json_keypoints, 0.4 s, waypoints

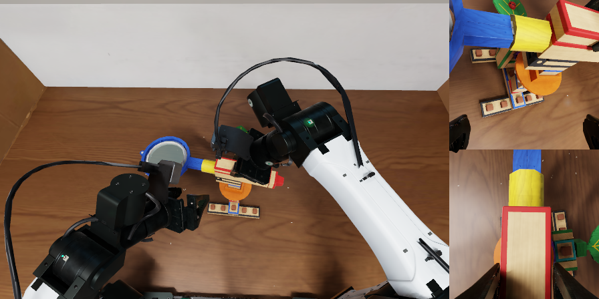R 292 -6 252, 11 49 -86, 98 -20 0, 35. L 228 94 233, 58 -53 -61, -32 -85 42, 79. Camera 54 4 754, 49 3 -87, 3 -100 -2
{"right": {"points": [279.8, -64.8, 355.5, 265.6, -0.3, 251.6, 319.3, -11.5, 251.8]}, "left": {"points": [157.4, 157.9, 306.8, 211.5, 52.1, 254.3, 243.7, 135.8, 212.3]}}

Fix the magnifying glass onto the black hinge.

{"right": {"points": [279.3, -65.1, 354.7, 253.4, 1.2, 250.7, 328.6, -14.0, 250.6]}, "left": {"points": [157.6, 157.6, 307.2, 211.2, 51.4, 254.9, 243.8, 135.3, 212.6]}}
